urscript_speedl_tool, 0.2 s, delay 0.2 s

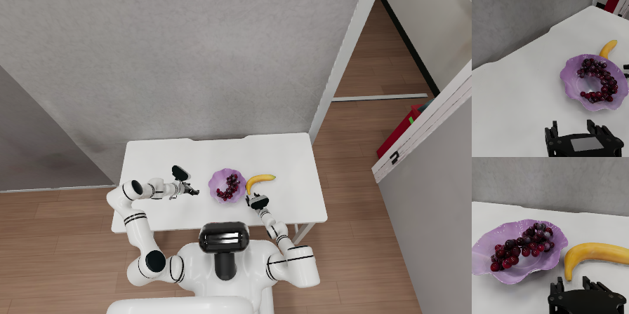R 70 1433 568, -29 59 75, 93 0 36, 40. L -249 1319 571, 30 86 40, 80 0 -61, 58. Camera 1468, -1 87 50, 100 1 0

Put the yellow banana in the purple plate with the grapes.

speedl(in_tool([0.005, 0.001, 0.029, 0.00, 0.00, 0.00]), a=5) # right
rq_move(96) # right
speedl(in_tool([0.000, 0.000, 0.000, 0.00, 0.00, 0.00]), a=5) # left
rq_move(12) # left
